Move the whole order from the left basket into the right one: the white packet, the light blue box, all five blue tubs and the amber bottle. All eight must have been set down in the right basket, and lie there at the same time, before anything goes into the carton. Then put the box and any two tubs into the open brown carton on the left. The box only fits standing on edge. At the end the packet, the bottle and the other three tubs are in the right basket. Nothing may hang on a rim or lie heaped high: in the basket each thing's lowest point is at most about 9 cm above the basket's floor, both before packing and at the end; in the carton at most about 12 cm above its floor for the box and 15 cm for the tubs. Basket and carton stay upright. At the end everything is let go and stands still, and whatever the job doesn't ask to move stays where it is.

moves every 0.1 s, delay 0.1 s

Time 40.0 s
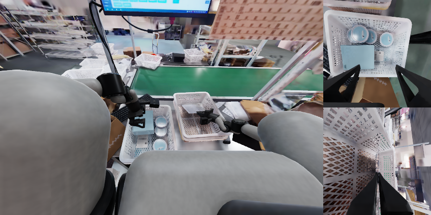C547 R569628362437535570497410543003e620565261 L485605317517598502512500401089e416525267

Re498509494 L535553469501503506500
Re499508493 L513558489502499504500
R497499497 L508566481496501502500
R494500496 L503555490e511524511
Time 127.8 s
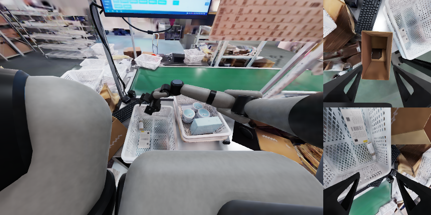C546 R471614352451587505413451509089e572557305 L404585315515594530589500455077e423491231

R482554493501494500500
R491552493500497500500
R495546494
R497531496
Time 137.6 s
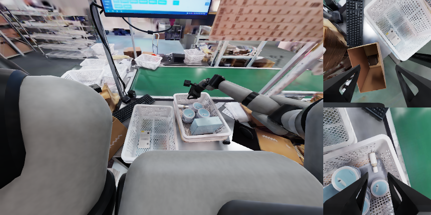C546 R557609388464588531533481592047e602551288 L429585322523594524568502427088e420494235

R560479472498500500500 L570506513499523499500e479525524
R564485468497500500500 L572507511499522499500e477531530
R564488467496500500500 L575503512501522498500
R562488467497499500500 L575499512502520498500
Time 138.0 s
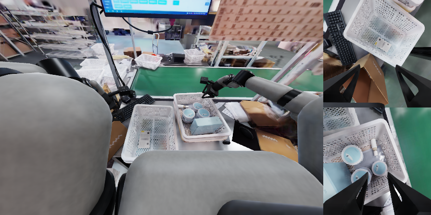C546 R581601377463588530533483593047e613540275 L456588327530594515543501410088e413505248

R561487468 L572502509500517499500
R559488469497500500500 L575504507500516499500
R558489470497500501500 L577503505500515498500
R551490475 L578500504501513498500e522532562
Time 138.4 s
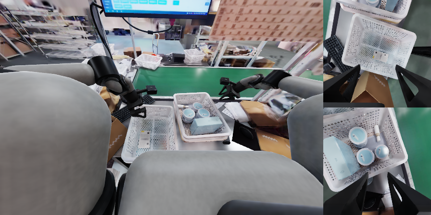C546 R604596366461588528531484594047e618529264 L483589331531594510524503403088e412521269

R542491478497500500500 L576499503501511498500e533521561
R526493485 L571493510504508500500
R518496489 L574493509504506499500
R508498493 L575498501502505499500
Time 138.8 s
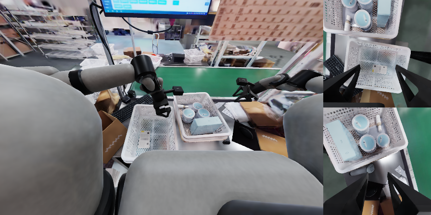C546 R617593360462588527531485594047e618524260 L512590333532594508514504401088e427534292

R503500496 L575498500502505499500e560518544
R499500497 L574500499501504499500e563511536
R499500498 L571498502503504500500
R499500498 L572503502504504500500
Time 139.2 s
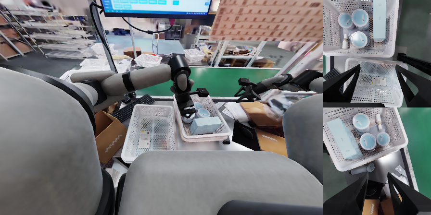C546 R618593359462589526531485594047e618524260 L540591334534594508510505401088e450542307

R499500498 L570513499502503500500
R499500498 L563523500e557500508
L557530500501502499500e551496502
L542529501
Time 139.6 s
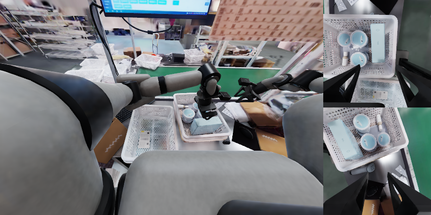C546 R617593359461588526531486594047e618524260 L565602333532594507507505400088e473546311

L535523502
L524519498
L515517496
L508506499e508496499
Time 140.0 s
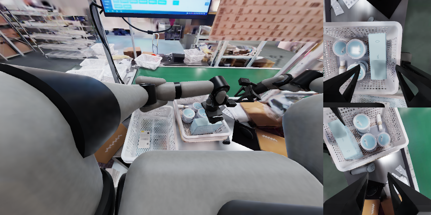C546 R618593359461588526531486594047e618523260 L575609335533594510507508401088e483546310

L504501498e504494500
hold
L501498501
hold
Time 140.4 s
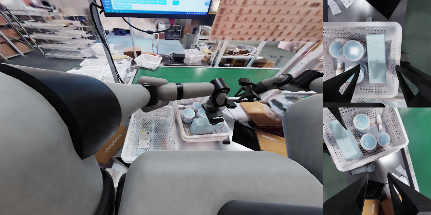C546 R618593359461588526531486594047e618523260 L576611334533594508506506400088e485546310

hold
hold
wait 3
L502506501500499500500
L504513503501498500500
